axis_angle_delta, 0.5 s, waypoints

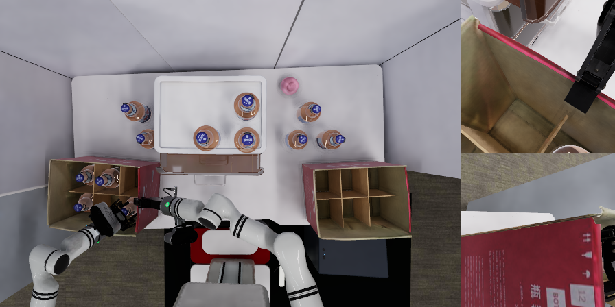R 309 262 255, 1 76 -64, 5 64 76, 22. L 270 316 213, 21 -31 -93, -82 -57 1, 44. Camera 483 -62 1400, -2 3 -100, -2 -100 -3

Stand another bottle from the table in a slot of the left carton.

right position: 0.0 0.0 0.0; gripper: 0.0
left position: -1.0 1.2 10.4; rotation: 0.11 0.95 -0.30 0.4; gripper: 4.5
